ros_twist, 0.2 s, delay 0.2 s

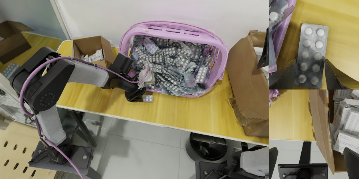R 276 -359 313, 47 -2 -88, -3 -100 0, 87. L 291 39 26, 14 -74 -65, -98 -20 3, 38. Camera -121 17 716, 54 7 -84, 12 -99 0

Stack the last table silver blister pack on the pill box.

right_twist: {linear: {x: 0.000, y: 0.000, z: 0.000}, angular: {x: 0.00, y: 0.00, z: 0.00}}
right_gripper: {position: 0.087}
left_twist: {linear: {x: -0.032, y: 0.135, z: 0.015}, angular: {x: -0.02, y: -0.01, z: 0.46}}
left_gripper: {position: 0.027}
